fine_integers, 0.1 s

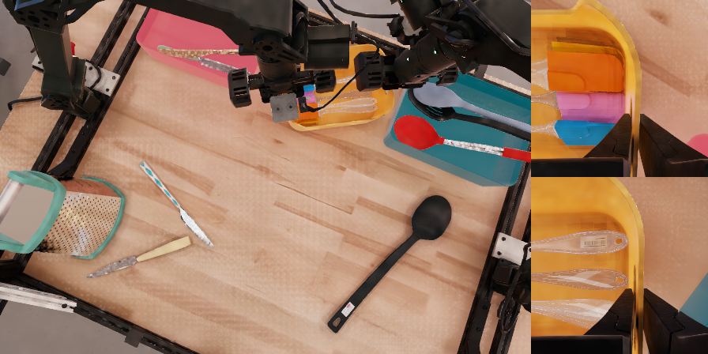R 251 -95 87, 7 20 -98, 51 -85 -14, 2. L 151 73 87, 7 -12 -99, -50 86 -14, 2. Camera -102 6 700, 15 6 -99, 39 -92 0
25145,-9542,8687,-28553,-7654,-1763,249,15109,7261,8718,-8060,29941,-2044,232

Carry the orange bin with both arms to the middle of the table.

20337,-9238,8682,-28474,-7647,-1719,0,10362,7495,8777,-8073,30002,-2145,0
